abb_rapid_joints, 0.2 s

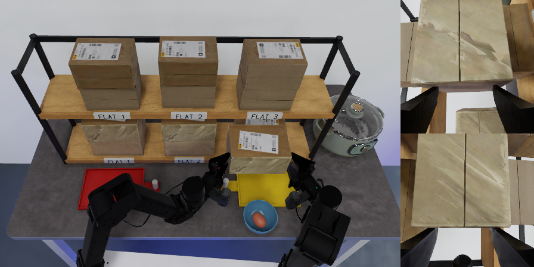R joints -30 80 16 78 -59 -82, 332 -326 201, 88 48 8, -9 0 100, 65. L joints -60 111 54 64 -25 99, 330 -114 195, 81 -58 6, 8 1 -100, 65. Camera -246 -16 1084, 61 -1 -79, 2 -100 2
T_ROB_R: MoveAbsJ [-30.2,80.4,16.4,78.1,-58.8,-81.9], vmax, fine, tool0;
T_ROB_R: g_MoveTo 65.2;
T_ROB_L: MoveAbsJ [-59.5,111.3,54.4,63.8,-24.6,99.0], vmax, fine, tool0;
T_ROB_L: g_MoveTo 65.0;

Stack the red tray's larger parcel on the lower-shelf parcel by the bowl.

T_ROB_R: MoveAbsJ [-28.3,81.8,17.4,79.7,-67.1,-82.1], vmax, fine, tool0;
T_ROB_R: g_MoveTo 65.6;
T_ROB_L: MoveAbsJ [-60.6,112.4,56.8,64.0,-18.5,99.1], vmax, fine, tool0;
T_ROB_L: g_MoveTo 66.0;
